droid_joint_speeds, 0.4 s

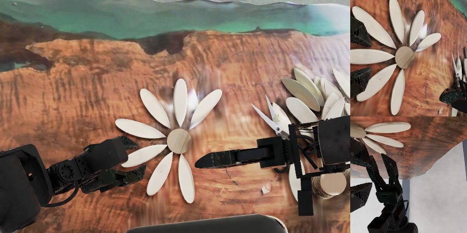R joints -38 -51 88 -85 73 -30 -40, 234 -41 121, -6 97 -24, -1 24 97, 29. L joints -28 59 -81 -112 31 23 -5, 264 86 29, 21 -59 -78, -94 -34 0, 40. Camera 160 14 1187, 16 -1 -99, -7 -100 0

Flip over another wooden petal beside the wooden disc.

[0.00, 0.00, 0.00, 0.00, 0.00, 0.00, 0.00, 0.69, 0.00, -0.03, 0.00, 0.06, -0.02, -0.03, -0.02, 0.58]
